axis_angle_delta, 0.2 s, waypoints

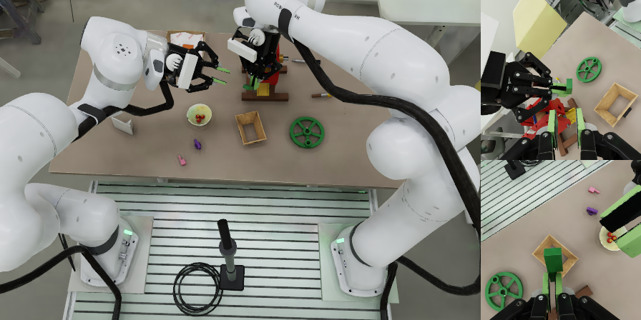R 382 -44 232, -43 15 -89, 51 85 -11, 9. L 367 44 284, 6 -86 -50, -76 29 -59, 27. Camera -204 -17 1076, 38 0 -92, 4 -100 1

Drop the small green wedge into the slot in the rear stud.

right position: 0.3 0.5 0.4; rotation: 0.43 0.19 0.88 2.2; gripper: 0.0
left position: -0.8 -0.7 0.1; rotation: 0.62 -0.79 0.03 2.7; gripper: 2.7
